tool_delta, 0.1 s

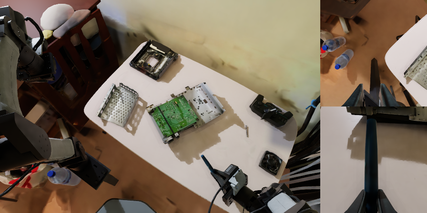R 188 753 102, -62 43 66, 73 0 69, 13. L -356 578 375, -5 98 18, 97 0 25, 18. Camera 789, 0 90 43, 100 0 0

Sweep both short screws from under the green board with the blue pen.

R512496504498509502487 L500500500500500500501
